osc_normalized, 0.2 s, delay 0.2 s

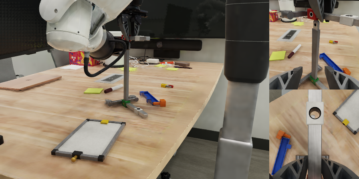R 360 171 257, -15 17 -97, 59 81 5, 16. L 351 313 216, 16 -92 -34, -98 -18 0, 30. Camera 28 880 294, 39 -88 -27, -91 -40 0

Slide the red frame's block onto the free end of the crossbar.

[0.017, 0.007, 0.041, 0.011, -0.010, -0.007, 1.00, 0.000, 0.000, 0.000, 0.000, 0.000, 0.000, 0.21]
